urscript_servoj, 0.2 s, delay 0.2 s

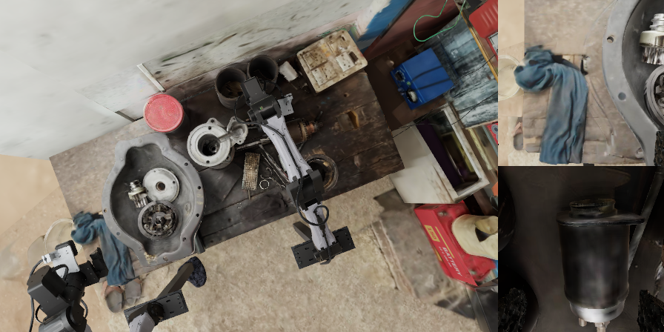R joints 6 141 134 -76 7 97, 504 -274 82, 13 -10 -99, -99 3 -13, 66. L joints 11 75 99 -85 5 10, 268 347 323, 48 0 -88, -1 -100 -1, 93. Camera 292 -147 1404, 5 -1 -100, -35 -94 0
servoj([0.1015, 2.4646, 2.3447, -1.3288, 0.1139, 1.7014]) # right
rq_move(76) # right
servoj([0.1923, 1.3129, 1.7282, -1.4843, 0.0954, 0.1722]) # left
rq_move(2) # left

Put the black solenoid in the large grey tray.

servoj([0.1020, 2.4747, 2.2543, -1.2098, 0.1034, 1.6081]) # right
